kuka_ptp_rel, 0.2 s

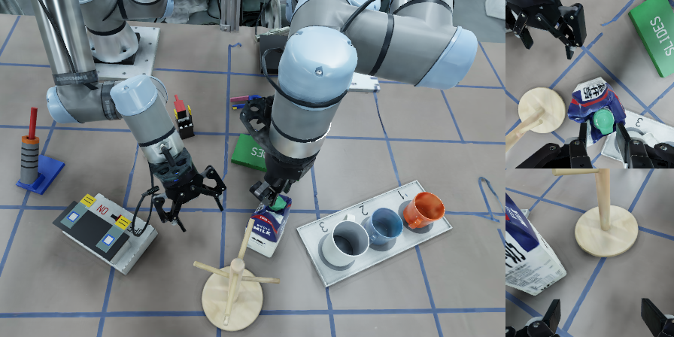R joints 100 -61 116 -179 -73 -11, 609 -50 83, 46 39 -80, 48 -86 -14, 88. L joints -103 -115 -75 -79 90 123, 618 93 238, 1 0 -100, -69 72 0, 35. Camera 881 -1 772, -51 8 -86, 2 100 8

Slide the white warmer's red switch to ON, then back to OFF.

R: PTP_REL {A1 0.48, A2 -1.40, A3 1.38, A4 1.22, A5 -9.26, A6 10.98}
L: GRIP(35.3)
